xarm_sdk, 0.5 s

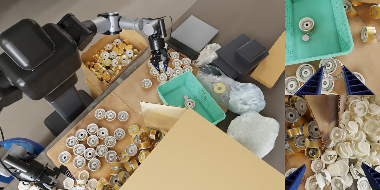R 434 -330 213, 77 19 -61, 25 -97 1, 103. L 353 484 200, 57 -28 -77, -45 -89 -1, 38. Camera 732 -133 1288, -30 34 -89, 75 66 0
right.set_servo_cartesian([433.8, -330.0, 213.2, 178.8, -52.4, 15.4])
right.set_gripper_position(850)
left.set_servo_cartesian([353.0, 484.4, 200.1, -179.5, -39.4, -27.0])
left.set_gripper_position(309)

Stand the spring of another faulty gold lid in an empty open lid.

left.set_servo_cartesian([317.3, 540.7, 108.1, -179.6, -35.1, -15.6])
left.set_gripper_position(0)
